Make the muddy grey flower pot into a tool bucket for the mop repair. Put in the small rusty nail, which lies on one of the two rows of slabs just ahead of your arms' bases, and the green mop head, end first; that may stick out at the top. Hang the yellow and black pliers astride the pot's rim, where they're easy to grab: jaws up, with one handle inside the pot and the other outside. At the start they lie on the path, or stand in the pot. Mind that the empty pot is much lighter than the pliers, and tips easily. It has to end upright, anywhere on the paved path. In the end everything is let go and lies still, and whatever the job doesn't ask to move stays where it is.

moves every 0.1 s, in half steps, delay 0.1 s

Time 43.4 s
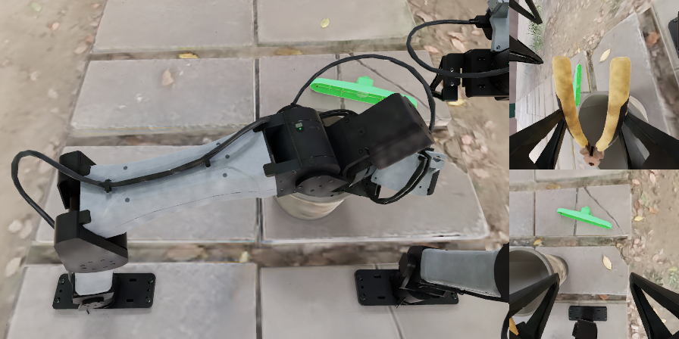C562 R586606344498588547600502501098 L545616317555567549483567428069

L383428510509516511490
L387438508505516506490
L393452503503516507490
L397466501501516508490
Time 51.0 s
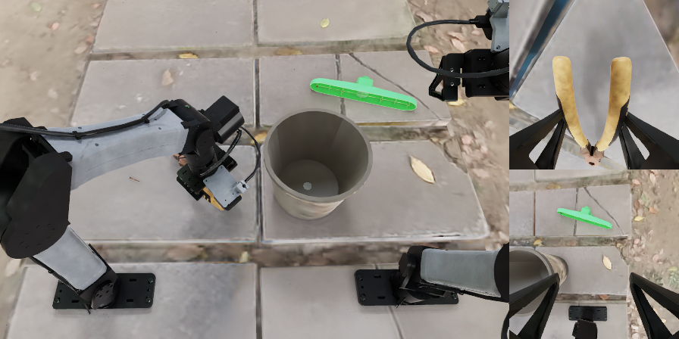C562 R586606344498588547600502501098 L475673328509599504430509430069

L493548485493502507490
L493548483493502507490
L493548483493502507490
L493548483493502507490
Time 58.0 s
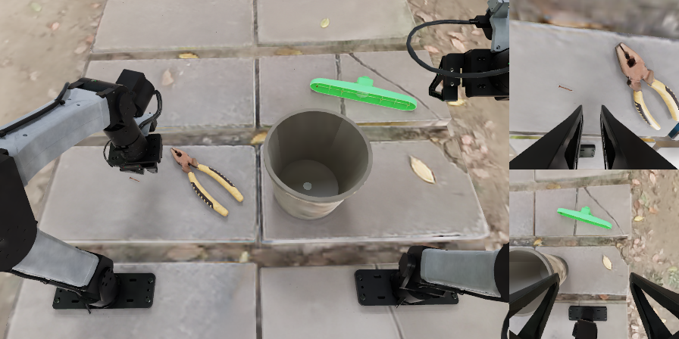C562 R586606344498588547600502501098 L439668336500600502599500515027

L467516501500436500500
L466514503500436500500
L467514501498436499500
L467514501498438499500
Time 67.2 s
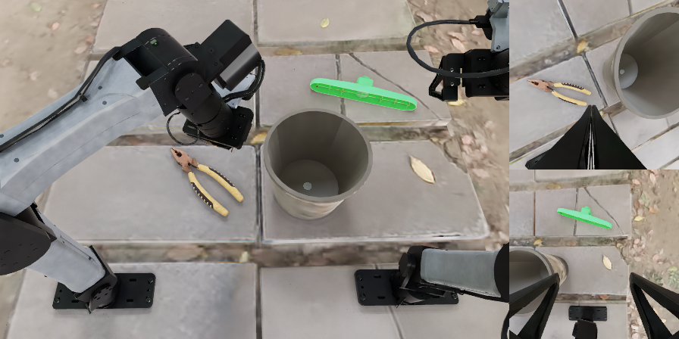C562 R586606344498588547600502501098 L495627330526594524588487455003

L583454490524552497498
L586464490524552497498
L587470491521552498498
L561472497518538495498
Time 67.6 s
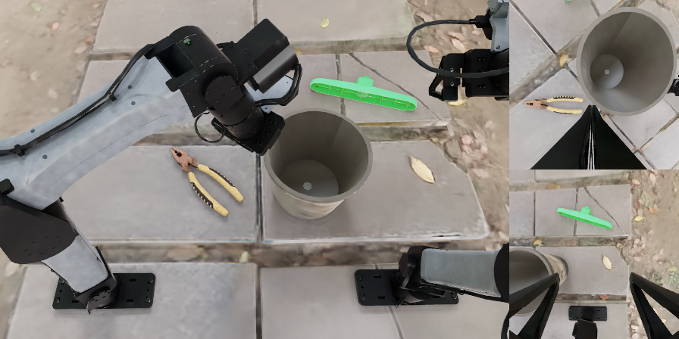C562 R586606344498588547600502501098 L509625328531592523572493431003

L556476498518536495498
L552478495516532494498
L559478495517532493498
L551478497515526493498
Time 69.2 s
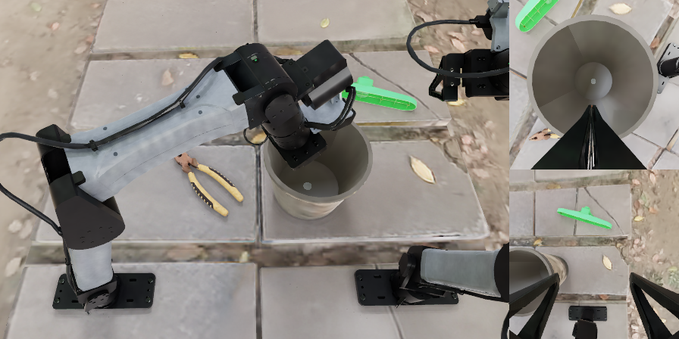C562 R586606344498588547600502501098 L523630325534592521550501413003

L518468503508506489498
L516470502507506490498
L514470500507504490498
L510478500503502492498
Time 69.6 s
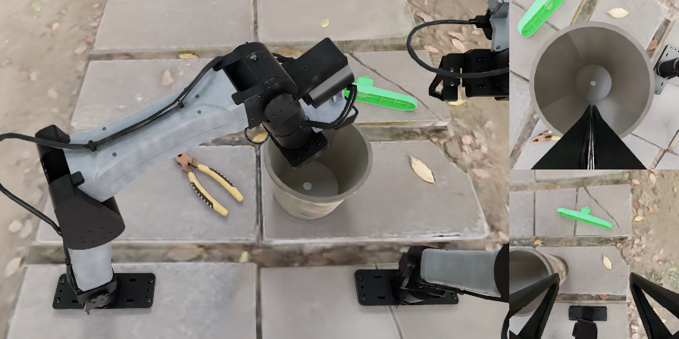C562 R586606344498588547600502501098 L525627325538590522548502412003

L504488501
L500492500
L499494502
hold
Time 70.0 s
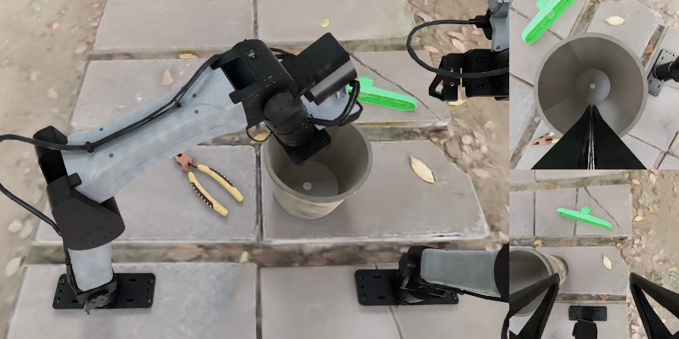C562 R586606344498588547600502501098 L525626326539589523548502412003

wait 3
L510520497494502498498
L520542497487504498498
L532566496479506495498
L538590498473508496498
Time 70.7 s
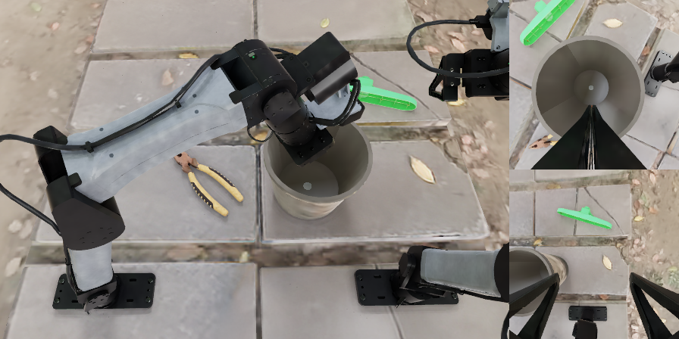C562 R586606344498588547600502501098 L528627325542589520546498411003

L542606500471508496498
L542608500471508496498
L535602495472508495498
L529600494472508495498
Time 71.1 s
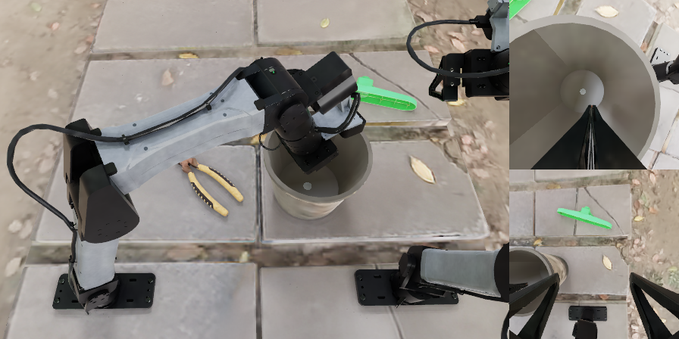C562 R586606344498588547600502501098 L533641325543590507543486411003

L517600493475506497498
L509598491478506499498
L503578492484504501498
L503568492487504501498
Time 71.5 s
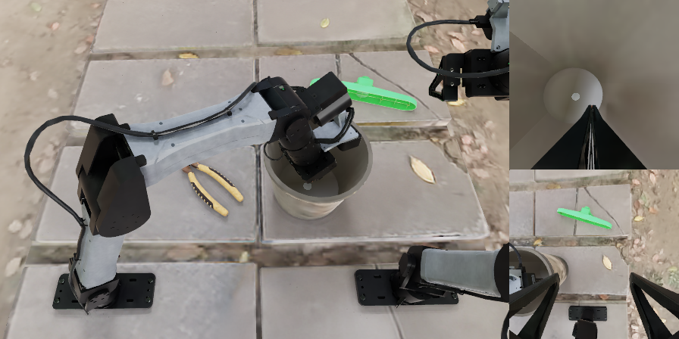C562 R586606344498588547600502501098 L534653323543590497541478412003

L502560494489502502498
L499564494489502505498
L493566495488502506498
L493556495491500506498
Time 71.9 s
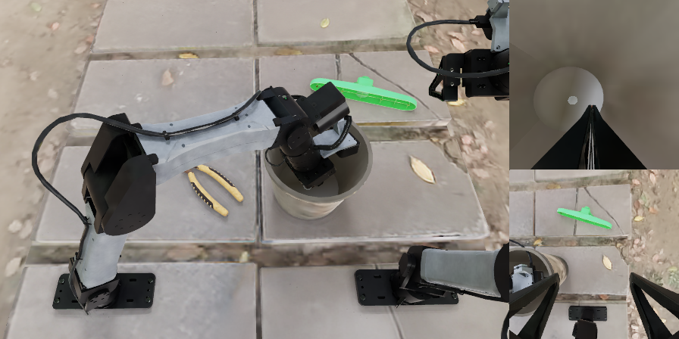C562 R586606344498588547600502501098 L535659323543590495540475412003

L491548496491500506498
L491544496492500504498
L491546496491500506498
L490552493490500507498
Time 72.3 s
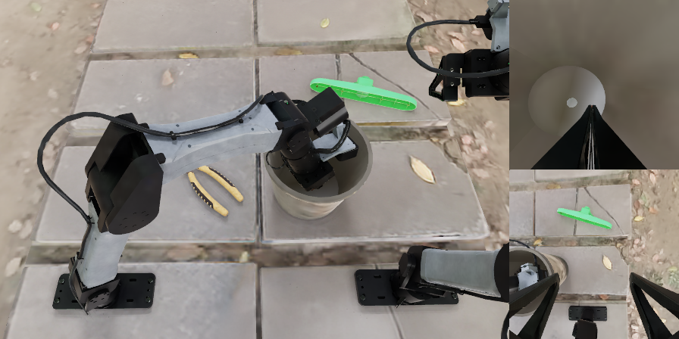C562 R586606344498588547600502501098 L536661323543590494540475412003

L490552493490500507498
L489550495491500506498
L487542494491500506498
L489536495491500506498
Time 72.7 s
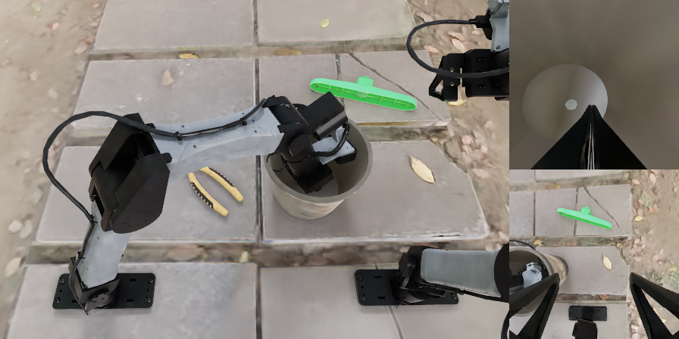C562 R586606344498588547600502501098 L536663322542590493540475412003

L489532495491500506498
L489532495492500504498
L489530495492500504498
L488528496492500504498
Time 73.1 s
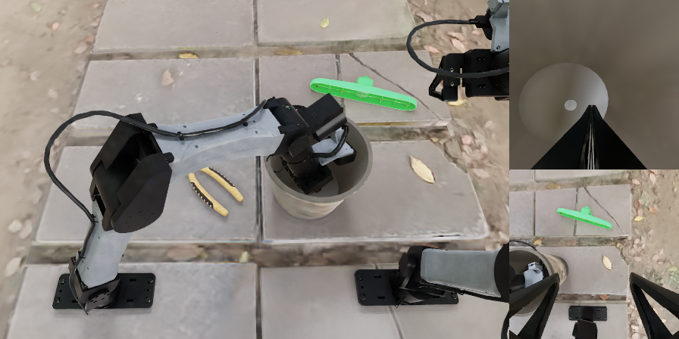C562 R586606344498588547600502501098 L535666322541591491540473413003

L492520497495500504498
L497508498
hold
hold
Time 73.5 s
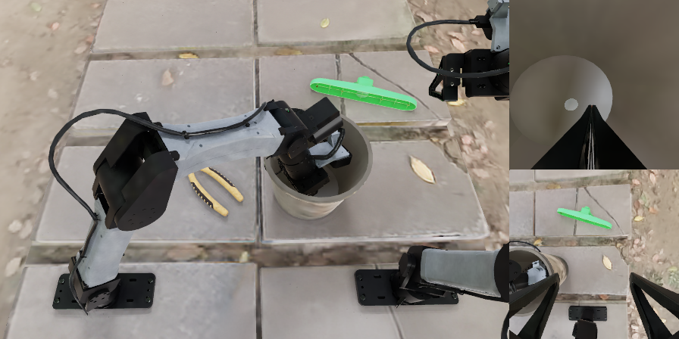C562 R586606344498588547600502501098 L534668322540591490541472413003

hold
L501498498500500500514
L501498498500500500510
L500498500500500500507
hold
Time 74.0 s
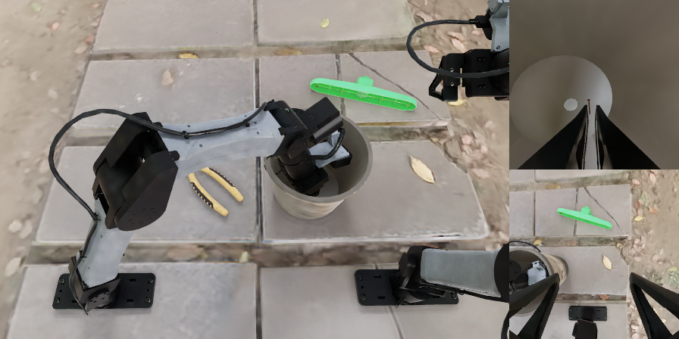C562 R586606344498588547600502501098 L534668322540591490541472413013

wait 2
L500478500503498500500
L502458501504498498500
L502428504506496495500
L506400509511492491500
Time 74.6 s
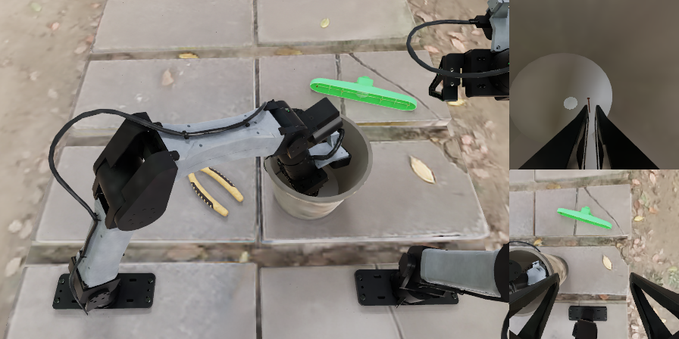C562 R586606344498588547600502501098 L534667322539591489541472413013

L506378512514490488500
L504364512516488487500
L500360514516484487500
L494366513516482492500
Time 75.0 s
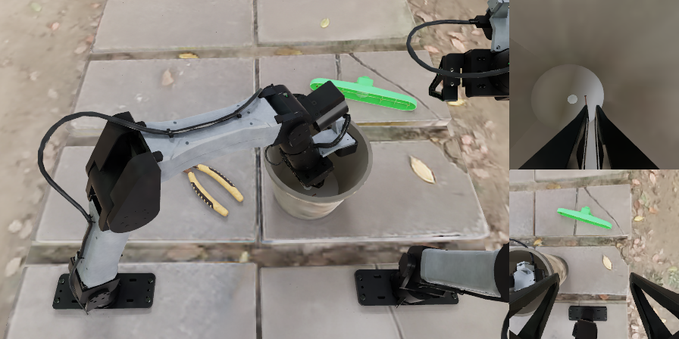C562 R586606344498588547600502501098 L535651324545589496543474413013

L478376511513480495500
L464382509512480496500
L444392510511478498500
L432394513511476498500
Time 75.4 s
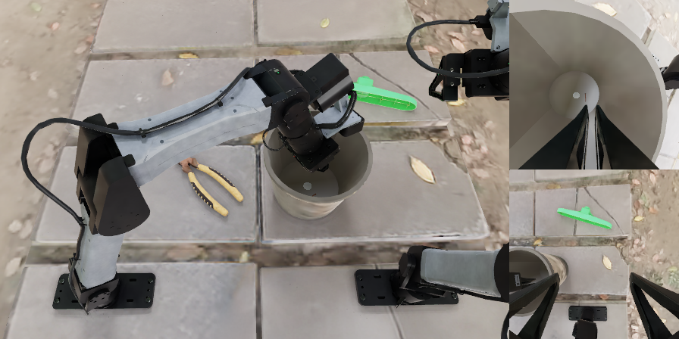C562 R586606344498588547600502501098 L533639325546589501548477415013

L423400519511474498500
L416408526508472499500
L410416527508472499500
L408424523507472500500
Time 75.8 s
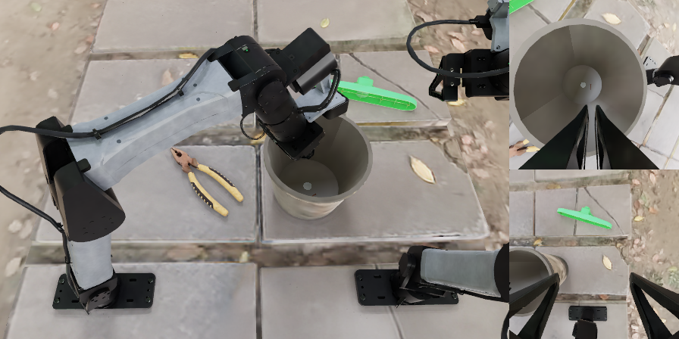C562 R586606344498588547600502501098 L522629327545589508556479420013

R491510516500490497460 L405434521509474501500
R484522533496480495460 L401446518507474505500
R475534553496470492477 L397458518504474505500
R470544567494462491500 L397466518503474507500
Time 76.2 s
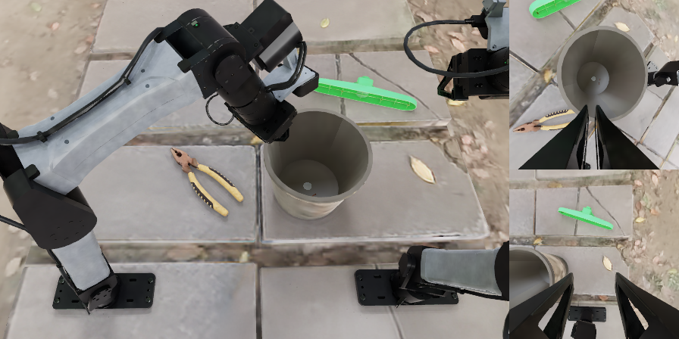C562 R584608347496589545600501507058 L510620331544589514564480426013

R468546570496460488500 L395470517503472507500
R468546570496458488500 L396470512505474506500
R466544569499458487500 L396470512505474506500
R466546569499458487500 L396470512505474506500
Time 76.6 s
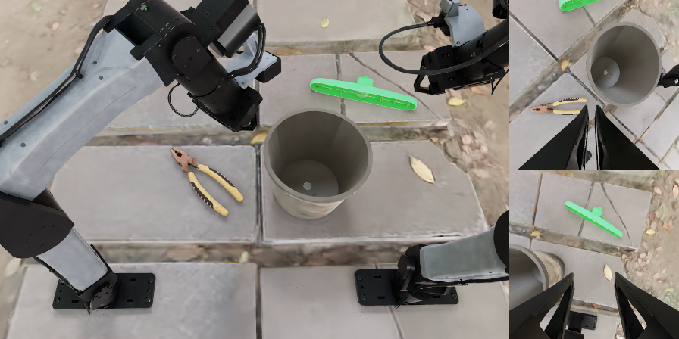C562 R579616357492592539596498527057 L495617334539590518573482434013

R465542571502458487500 L396472512507474505500
R465540571502456487500 L395478509507474507500
R466538572505456486500 L397478508507476507500
R465536573506458487500 L397476508507478507500
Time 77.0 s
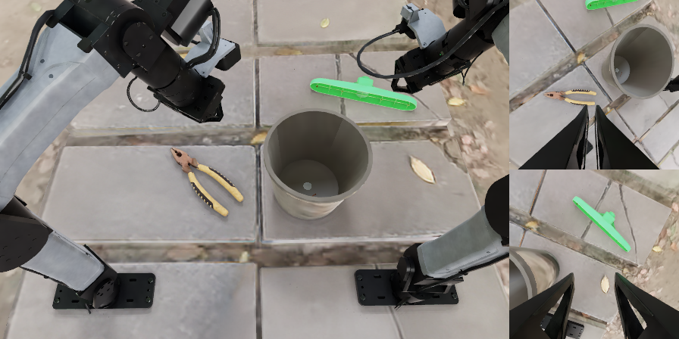C562 R573625367489593534589494546057 L481615337535591524581483444013

R465536571506458487500 L397480508507478507500
R462538571506458487500 L396482505507478510500
R463540569506458487500 L398484502507478510500
R463542569506458487500 L398482502509478509500
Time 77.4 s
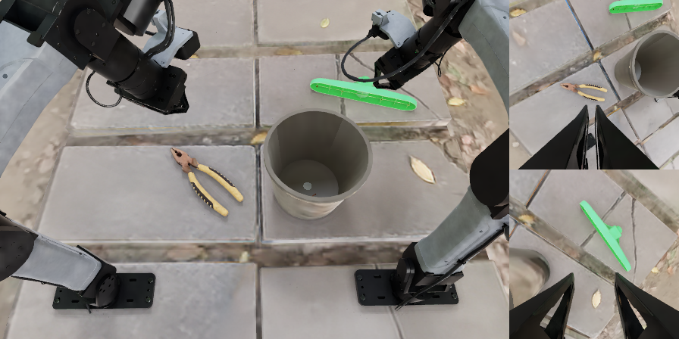C562 R567633378487594531576489564057 L464612340529591530589486456013

R464544568508456486500 L397484501509476509500
R463544567508456486500 L398482499509476509500
R464548565508456486500 L401484498507478510500
R465548563508456486500 L401484498509478511500
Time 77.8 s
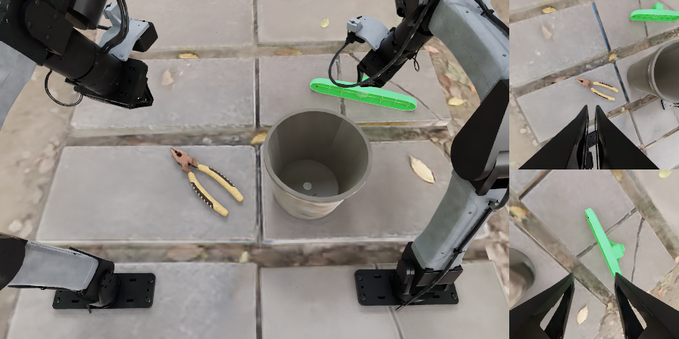C562 R562641386486594530563485577057 L451610341523591535594489467013

R466552562508456486500 L402486497509478511500
R467556560506456485500 L401486494509476511500
R472560554505454486500 L401484494509476511500
R477564547503454485500 L403484495509476511500
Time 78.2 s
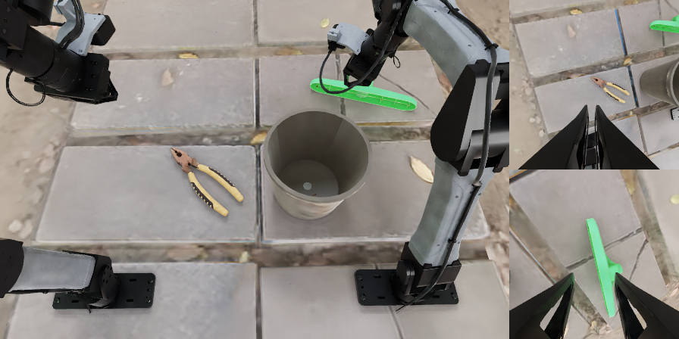C562 R557651395485595528542480589057 L434609343514590541598493483013

R486546530502466490500 L434488493506486509500
R490524517503478492500 L441488493506488509500
R493504510503486495500 L445486491507488510500
R493498507502492497500 L439484493509486509500
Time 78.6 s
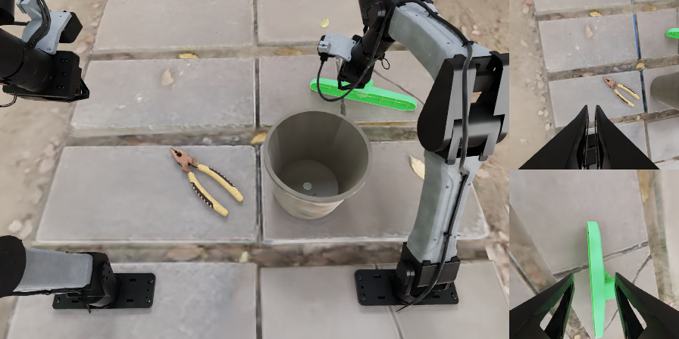C562 R556656397485595527533479592057 L425609343509590542599495490013

R494500505501494498500 L456484493509490509500
R495502504 L463484493509492509500
R496506502 L470482494508492506500
R497508500 L467482494510492507500
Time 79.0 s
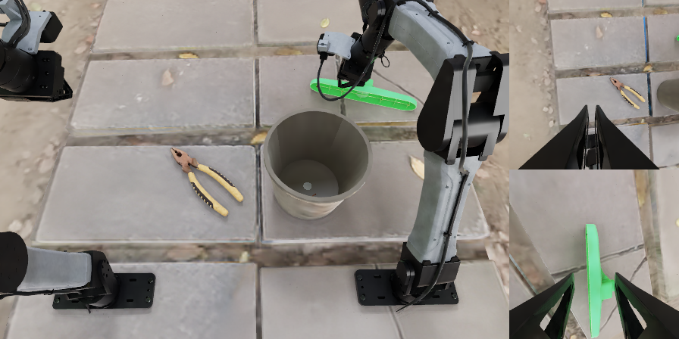C562 R555655398485595528530477593057 L419609343505590543600497495013

R498506499 L469482495510492507500
R500504497 L473480496510494507500
L475480497510494507500
L475480497510494507500
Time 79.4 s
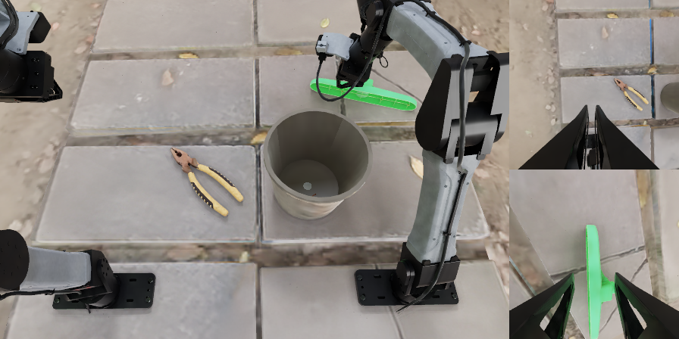C562 R555656398485595528530478593057 L415609343503590543600498498013

L477480498510494507500
L481480499511494505500
L487480501511496505500
L490480500509498504500
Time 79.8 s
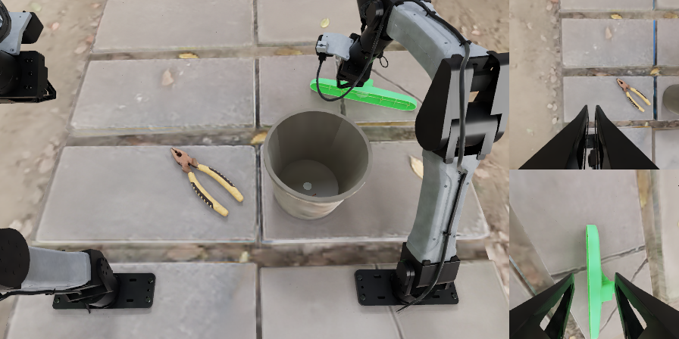C562 R555656398485595527530478593056 L413609343502590543600498500013

L493480500509498504500
L494480498509498504500
L496480499509498504500
L496482499509498504500
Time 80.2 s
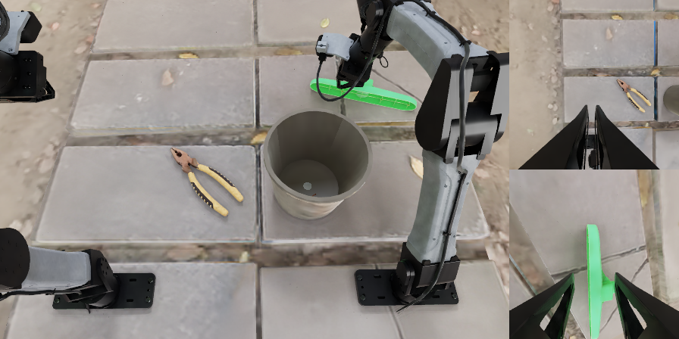C562 R555656398485595527530478593056 L413609343501590544600499500013

L496484499507498505500
L496488499
L494496501
hold
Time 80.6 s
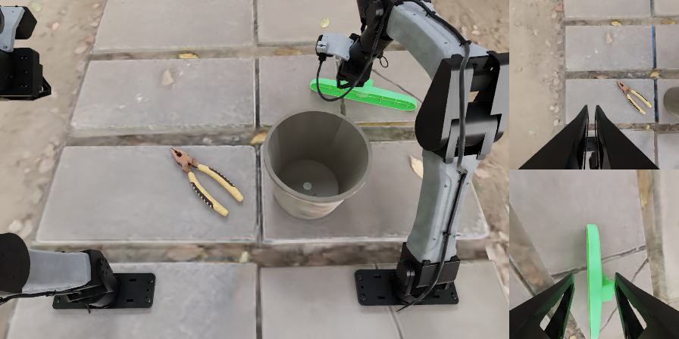C562 R555656398485595527530478593056 L413606343500588547600500500013

L497504500
hold
hold
hold
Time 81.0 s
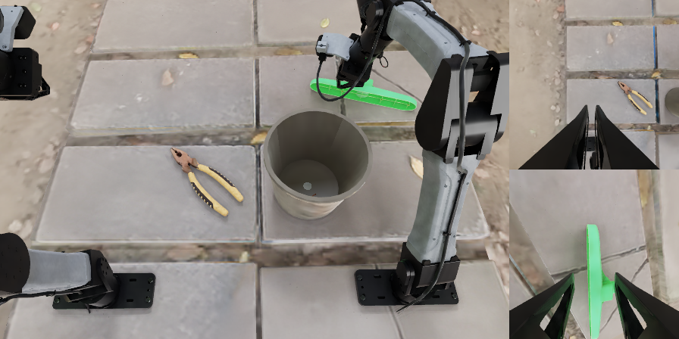C562 R555656398485595527530478593056 L412606343499588547600501501013

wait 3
R498522503501500498500
R497540508
R497542508
R497550508
R499548509503500500500
R500544510
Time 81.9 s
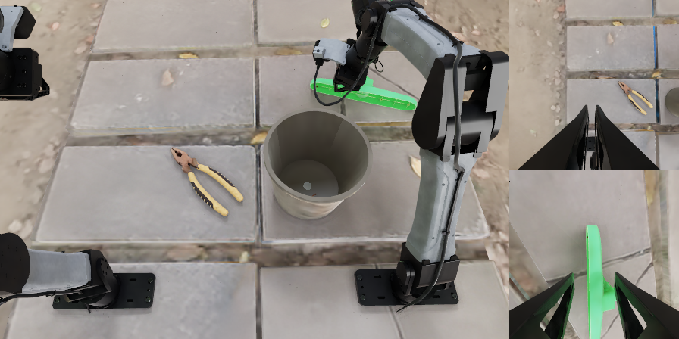C562 R554661399486595527529478593056 L412606343499588547600501501013

R500540507
R499526509
R500524507
R501524506
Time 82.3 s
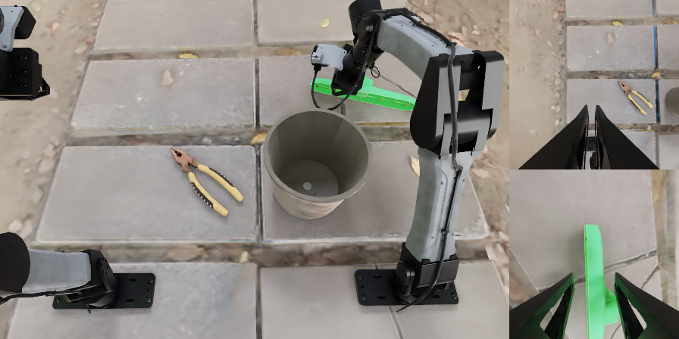C562 R554665400485595529529476593056 L412606343499588547600501501013

R500528503
R502532501
R502532501
R501526498
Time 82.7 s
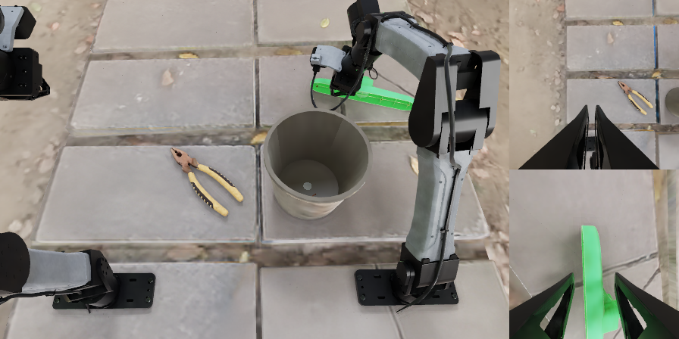C562 R554668402485595529529476593056 L412606343499588547600501501013

R502520497
R502514497
R502512497
R502512497
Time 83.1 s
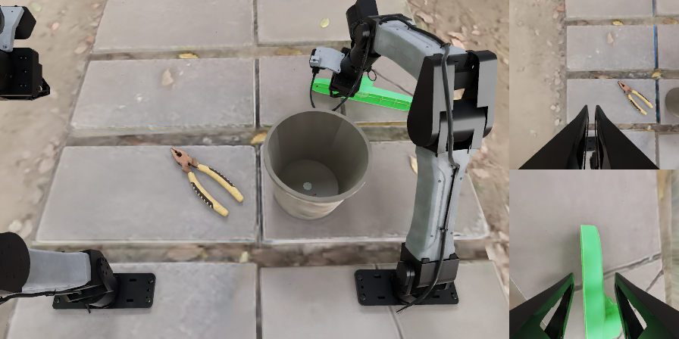C562 R554669402485595529529476593056 L412606343499588547600501501013

R502512494
R502512494
R502506497
hold
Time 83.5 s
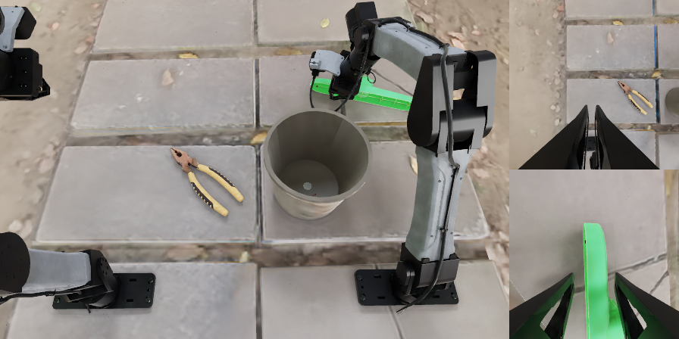C562 R554671401486595528529477593056 L412607343499588547600501501013

R500496503
hold
hold
R502498501500500500460
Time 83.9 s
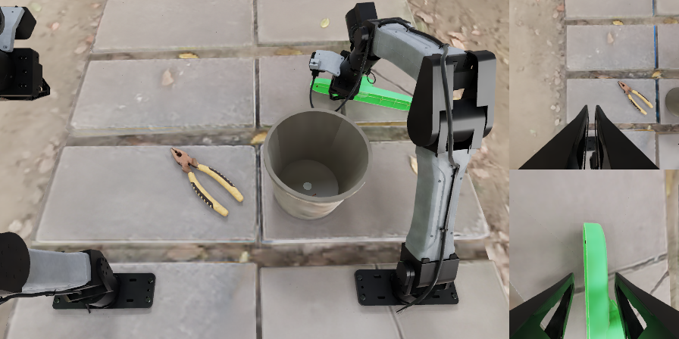C562 R554671401486595529529477593056 L412607343499588547600501501013

R502498501500500500460
R502498501500500500462
R500498500500500500477
R500498500500500500478
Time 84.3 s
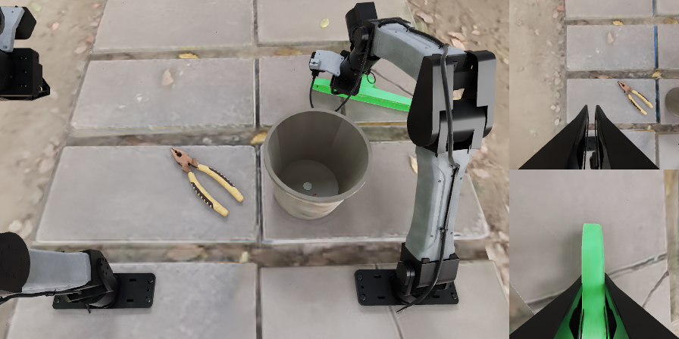C562 R554671401486595529529476593023 L412607343499588547600501501013

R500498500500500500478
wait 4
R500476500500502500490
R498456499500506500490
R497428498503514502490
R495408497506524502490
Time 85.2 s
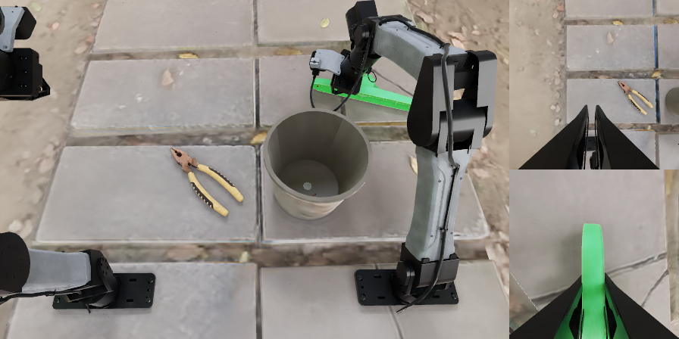C562 R554667401486595528531477592016 L412607343499588547600501501013

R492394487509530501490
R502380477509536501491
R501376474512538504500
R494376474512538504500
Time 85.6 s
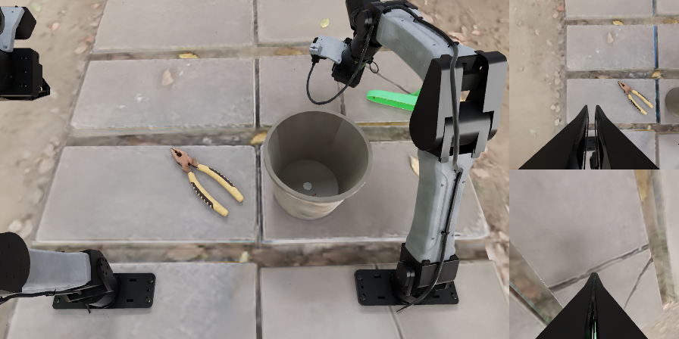C562 R554656399490594532543475587000 L412607343499588547600501501013

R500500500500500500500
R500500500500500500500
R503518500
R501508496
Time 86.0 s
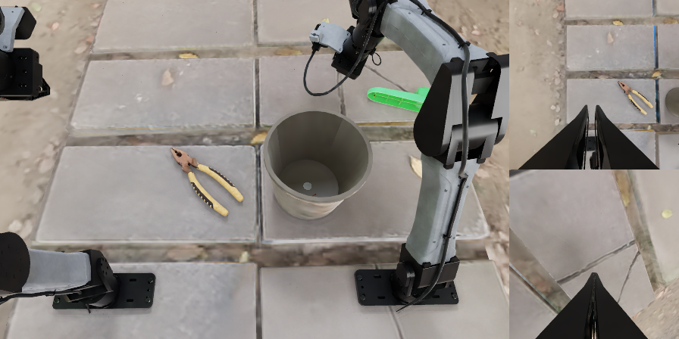C562 R552651399491594534545473585000 L412607343499588547600501501013

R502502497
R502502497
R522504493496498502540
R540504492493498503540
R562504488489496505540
